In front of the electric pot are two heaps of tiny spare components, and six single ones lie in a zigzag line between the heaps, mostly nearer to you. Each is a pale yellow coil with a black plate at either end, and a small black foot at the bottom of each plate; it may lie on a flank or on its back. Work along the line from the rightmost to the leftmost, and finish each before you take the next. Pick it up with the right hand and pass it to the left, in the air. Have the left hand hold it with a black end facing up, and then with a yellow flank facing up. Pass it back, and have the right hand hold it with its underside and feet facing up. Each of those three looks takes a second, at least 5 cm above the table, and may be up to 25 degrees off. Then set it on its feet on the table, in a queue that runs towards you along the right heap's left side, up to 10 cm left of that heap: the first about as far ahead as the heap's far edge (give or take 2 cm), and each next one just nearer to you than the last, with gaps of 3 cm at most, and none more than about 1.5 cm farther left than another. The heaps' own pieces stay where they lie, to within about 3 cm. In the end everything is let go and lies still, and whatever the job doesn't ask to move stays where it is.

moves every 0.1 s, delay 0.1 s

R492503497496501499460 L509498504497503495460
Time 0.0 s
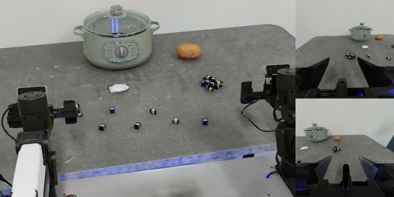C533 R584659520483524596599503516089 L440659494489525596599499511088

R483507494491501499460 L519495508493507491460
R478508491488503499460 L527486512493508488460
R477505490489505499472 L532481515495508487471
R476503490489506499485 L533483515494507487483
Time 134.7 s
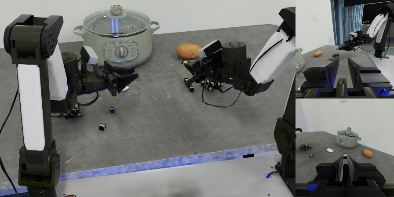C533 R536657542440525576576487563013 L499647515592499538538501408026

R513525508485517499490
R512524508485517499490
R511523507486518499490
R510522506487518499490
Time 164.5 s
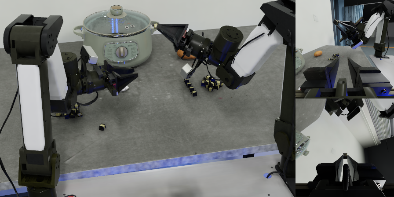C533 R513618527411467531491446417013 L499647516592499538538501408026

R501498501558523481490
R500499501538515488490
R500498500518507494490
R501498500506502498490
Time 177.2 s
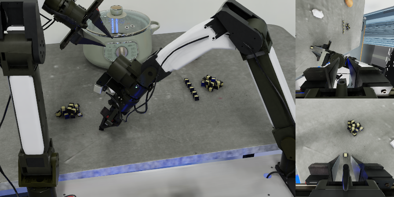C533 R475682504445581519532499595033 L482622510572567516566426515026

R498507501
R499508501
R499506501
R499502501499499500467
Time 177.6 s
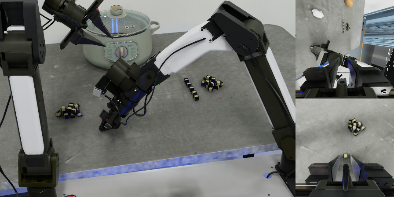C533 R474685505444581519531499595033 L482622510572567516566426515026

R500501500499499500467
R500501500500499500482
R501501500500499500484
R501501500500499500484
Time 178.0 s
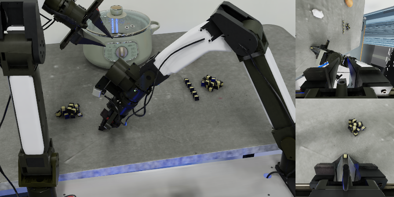C533 R474685505444581519531499595017 L482622510572567516566426515026

R501501500500500500484
hold
hold
hold
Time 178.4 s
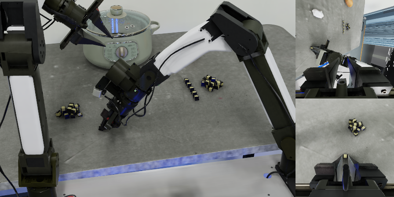C533 R474685505444581518530499595017 L482622510572567516566426515026

hold
R501491500
R501482500
R500474501500497504490
R501472502500494507490
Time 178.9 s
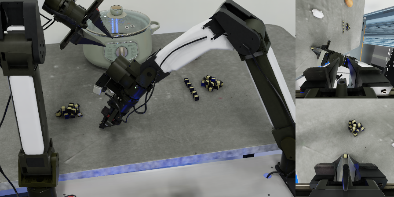C533 R475680505443580518530500596017 L482622510572567516566426515026

R507471504499492509490
R512469505499491510490
R517470507500491510490
R519472508500491510490
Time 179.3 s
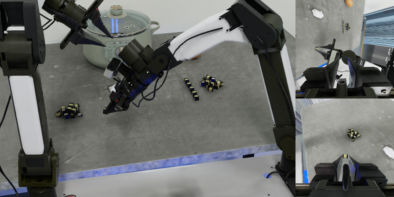C533 R480669507433573511520504598017 L482622510572567516566426515026

R521477508500491510490 L506506503
R522479509501491511490 L512511505
R521481508501491511490 L517516507
R520482508501491512490 L519517509
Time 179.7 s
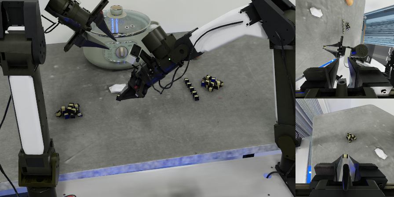C533 R490662512423563504510506599017 L487626511572567514566426514026

R520483507501491512490 L520517510
R520483507501491512490 L520516511
R518484506501491512490 L519517511
R517485505501491511490 L518517510
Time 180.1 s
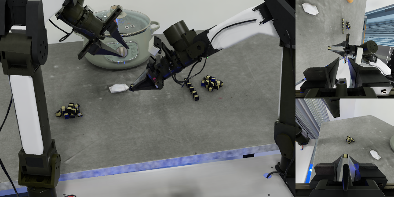C533 R498657515415553498501506600017 L494632514572567514566426514026

R516485504502491511490 L517515510
R515485504502491512490 L516514509
R514486503501492512490 L515514508
R513486503501492512490 L514514508
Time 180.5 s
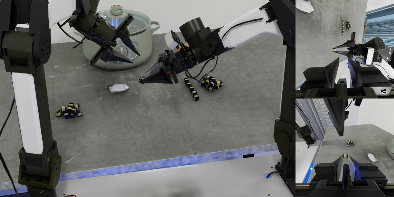C533 R504653518410542491492504600017 L500638516572568515566426514026

R512486502502492512490 L513512508
R510488502502492511490 L511510507
R506492500501494508490 L507507505
R505493499500495507490 L506506504
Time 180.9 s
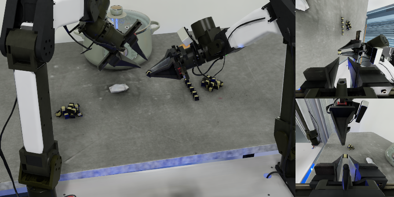C533 R508650519406531484484501599017 L505642518572567515566426514026

R505492499501496507490 L506506503
R505493500501496507490 L505507503
R503494500500496506490 L504505503
R502496499500497503490 L504505503
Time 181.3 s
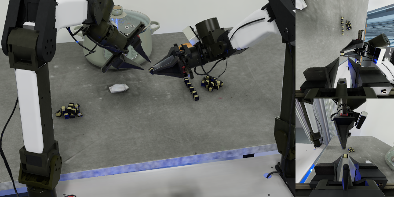C533 R510648520405523481480499598017 L507643519572567515566426514026

R501497498 L505506503
R500498498 L505506503
R500497499 L502504502
R500497499 L501502501
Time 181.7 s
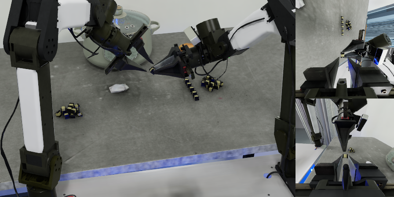C533 R510648520405523480479499598017 L508645519572567515566426514026

R500498499 L500502501
L500502501
hold
hold
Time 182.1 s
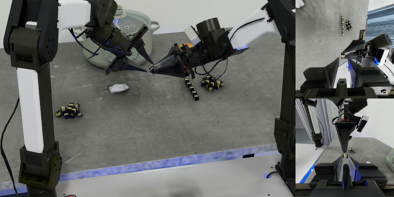C533 R510648519405523479478499598017 L508645519572568515566426514026

hold
hold
hold
L502502500500499499500
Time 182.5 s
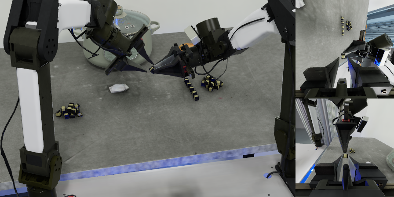C533 R510648519405523479478499598017 L508646519572567516566426515026

L504504500
L505504501
L504503502
L502502501501500499474
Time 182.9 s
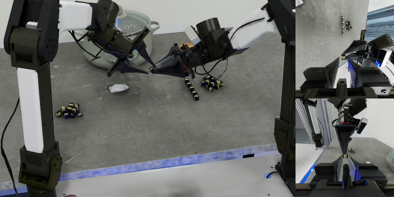C533 R510648519405523479478499598017 L510647519573567516565426515019

L501501500501500499474
L501499500500500500487
L500499500500500500489
L500499500500500500489
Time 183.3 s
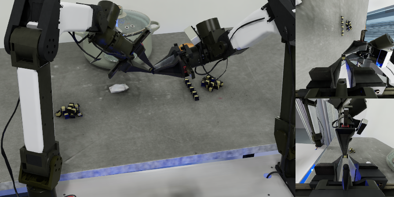C533 R510648519405523479478499598017 L510647519573566517565425515012

L500499500500500500489
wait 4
R500500500500500500517
R500500500500500500517
R500500500500500500513
hold
hold
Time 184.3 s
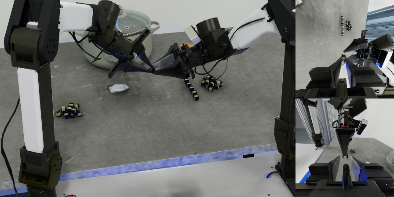C533 R510647519405522479478498598033 L510647519573567516565425515012

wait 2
R504500501
R508499502
R515497503
R520496503
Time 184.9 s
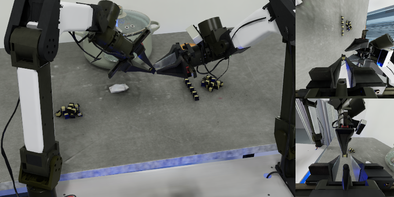C533 R513647520405523480479499598033 L510647519573567516565425515012

R515497502507500503500 L500500500507503495490
R509499500514500505500 L500500501513505491490
R506499500519501507500 L501499502518506489490
R506499501520501507500 L501497504520506488490
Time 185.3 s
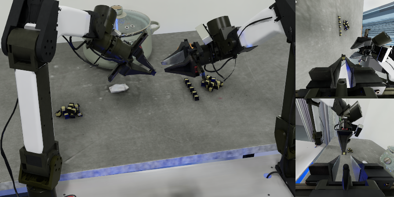C533 R518646521403520483480485597033 L510648519579558520559419503012

R506499501521502506500 L502496504521505488490
R507500501520503505500 L501496504522504489490
R506500501520503505500 L501495503522504489490
R506501500521503505500 L501495503522503489490
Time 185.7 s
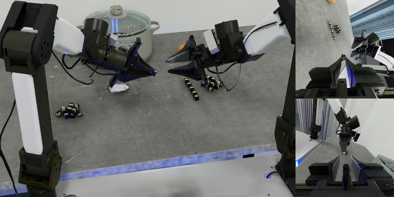C533 R520645520402516490484459590033 L510649519587540528546414480012

R505502499521503504500 L501494503522502489490
R504502499521504504500 L500495503522502489490
R504502499521504504500 L500495503522501490490
R503501499521504504500 L500495502522500490490
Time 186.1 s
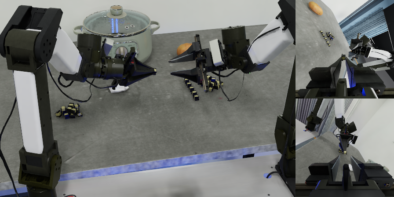C533 R522646519401512497490437577033 L510649520592520534534417457012

R503501498521504503500 L500494501522499490490
R503501498521505502500 L499494500522498490490
R502502498520505502500 L499493500536499502490
R502502499520505502500 L499494500550500515490
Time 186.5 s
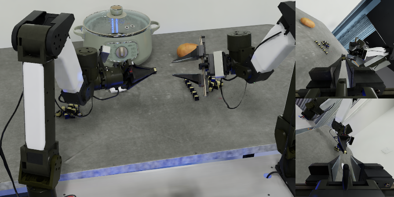C533 R523646518400509505496419558033 L511648520593501537528432433012

R502502499520505502500 L499497500559499522490
R502502499521505501500 L499501499560499525490
R503502499521506501500 L499501499539499516490
R503501499520506501500 L499502499516499507490
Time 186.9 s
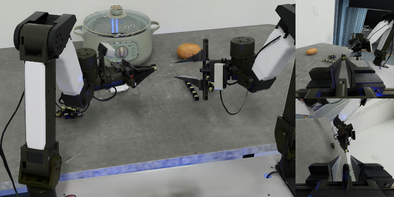C533 R524646517401505512500406535033 L510646520593499537537497407012

R503501500520506500500 L500502499504500502490
R502501500520506500500 L500502499
R502502500520507499500 L499502499
R503501500520507499500 L499503500
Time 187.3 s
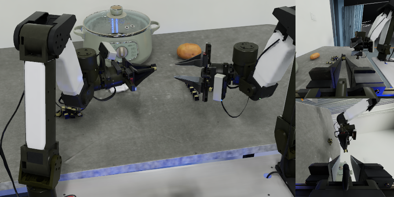C533 R524647516402501518501401510033 L510646520593499537537501407012

R502501501513505499500 L500502500
R501501501505503500500
R501502501
R501502501
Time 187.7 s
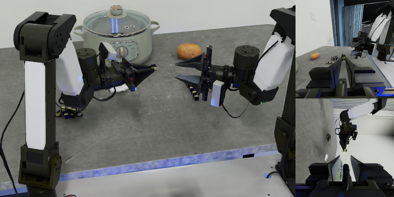C533 R525646516402498521501400498033 L510647520593499537537501407012

R501502501
R501503500
R501503500
hold
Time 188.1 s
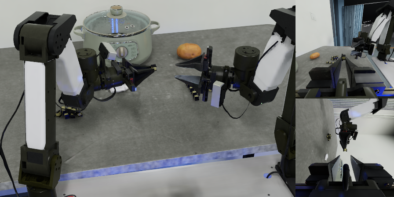C533 R525646517402499522501400499033 L510647520593500537537500407012

hold
hold
L499502499497499507490
L498503499494499514490
L497504500492499518490
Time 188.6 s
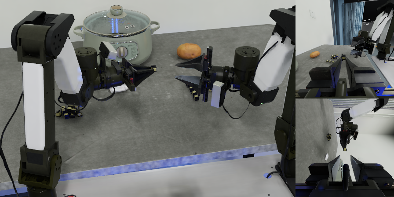C533 R525647517403499522501400499033 L510646520592508538538500407012

L497508499491500519490
L496509498491500520490
L496508497491500520490
L496507497492500520490
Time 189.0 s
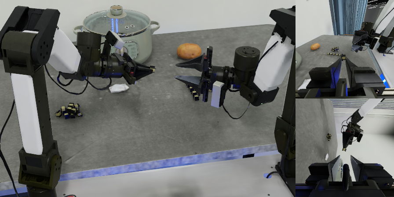C533 R525647517403499522501400499033 L509648520587534536539500408012

L496506497492500519490
L496505497492500519490
L495504497492500519490
L495504497492500519490
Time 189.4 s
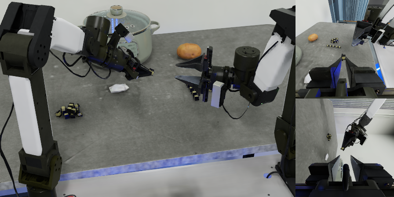C533 R525647517403499522501400499033 L508650520576557532539500408012

L495505497492500519490
L495504498492500519490
L495503498492500519490
L495503497492500519490
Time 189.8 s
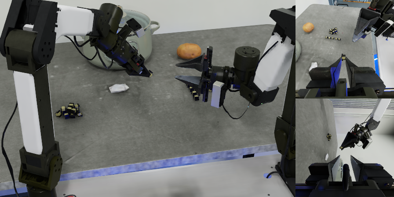C533 R525647517403499522501400499033 L507651520559577525538500408012

L496503497492500519490
L495502497492500519490
L495502497491499519490
L495502497491499519490
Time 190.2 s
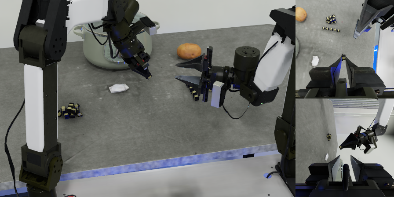C533 R525647517403499522501400499033 L506652519538591516538501407012

L495502496491499519490
L495501496495499512490
L496500497497499505490
L499498500
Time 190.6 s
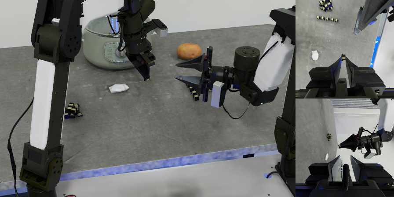C533 R525647517403499522501400499033 L505653518522597509537500407012

hold
hold
hold
hold
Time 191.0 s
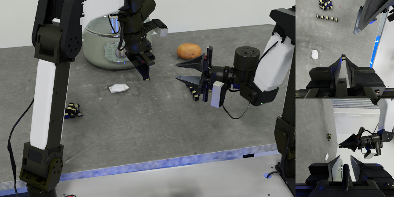C533 R525647517403499522501400499033 L505652518522597509537500407012

hold
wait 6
L502499500503500492490
L503499500506500485490
L505495503509501481490
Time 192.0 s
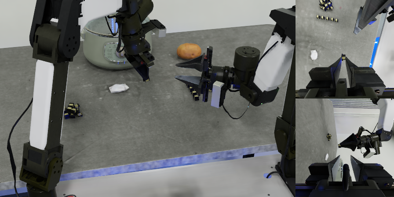C533 R525647517403499522501400499033 L504653517529595511539498408012

L508493506511501480490
L508493505510501480490
L508493505510502481490
L508492505511502481490
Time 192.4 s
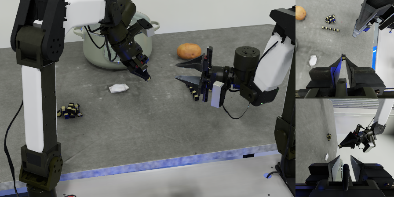C533 R525647517403499522501400499033 L506652518551584520539498408012

L507492505511501480490
L507491504511501480490
L507491504511501480490
L507490504510501480490
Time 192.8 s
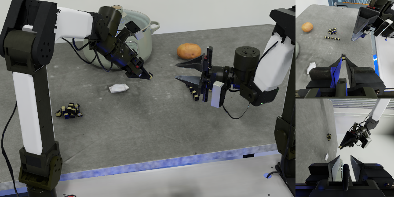C533 R525647517403499522501400499033 L508652519569566528538499407012

L506490505510501480490
L505489504511500480490
L505489503511500480490
L504488503511500480490
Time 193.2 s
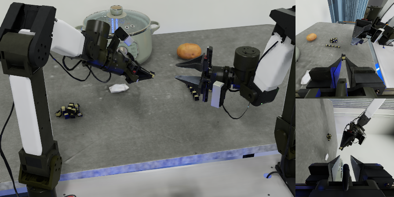C533 R525647517403499522501400499033 L509651519584541534538499408012

L504489503511500480490
R493499502 L503490503511500480490
R486499503 L503489502510500481490
R489500503 L502489502508500487490
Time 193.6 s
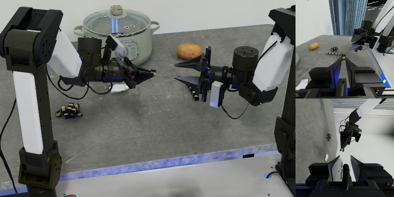C533 R522646517402499522501400499033 L510650520591520537538499408012

R490501504 L501490501507500489490
R490500504 L500493500506500490490
R490499504 L500494499505500490490
R491500503 L500493500505500491490
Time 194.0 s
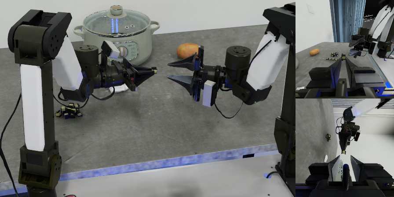C533 R519647518402499522501400500033 L511648520593506538538499407012

R495500502 L499495500504499494490
R495500502 L499496499502499498490
R493500502 L499497499
R492500503
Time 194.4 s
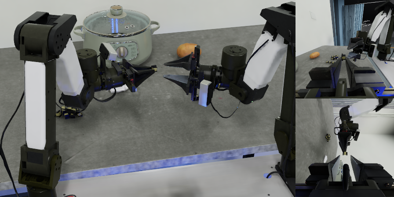C533 R516647518402499522501400500033 L511647520593500538538500407012

R494500503
R497500502
hold
hold
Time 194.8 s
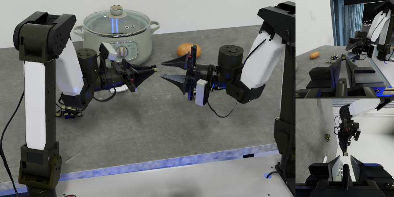C533 R515647519402499522501400500033 L510647520593500538538500407012

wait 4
R497499500
R494499500
R495499501
R495499501
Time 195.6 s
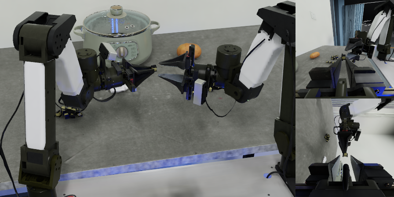C533 R513646519402499522501400499033 L510647520593500538538500407012

R494499501
R495500501
R496500501
R495500501
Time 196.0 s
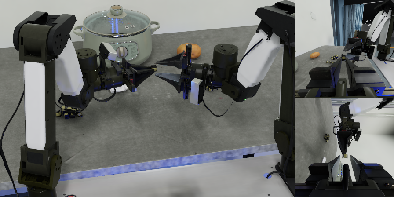C533 R511646519403499522501400499033 L510647520593500538538500407012

R496500501500500500467
R499500501500500500467
R500500500500500500482
R500499500500500501484
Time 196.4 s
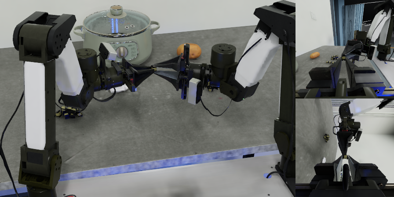C533 R510646520402499522501400500017 L510647520593500538538500407012

R500500500500500501484
R500499500500500500484
hold
hold
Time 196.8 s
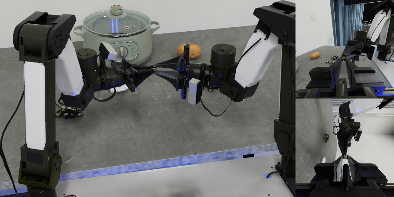C533 R510646520402499522501400500017 L510647520593500538538500407012

hold
hold
L500500500500500500515
L500500500500500500515
L500500500500500500511
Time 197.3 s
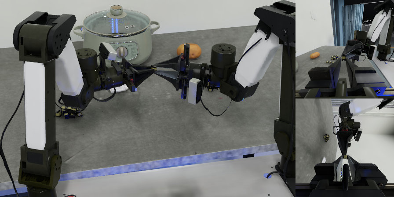C533 R510646520402499522501400500017 L510647520593500538538500407024

hold
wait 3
L497500499
L493501497
L485500494
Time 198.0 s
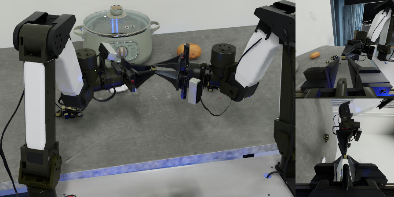C533 R510646520402499522501400499017 L509647520592501539539500408025

L481499491
R501492502506501502490 L480498491
R502484505513502503490 L481498491
R503475507517503504490 L485499492
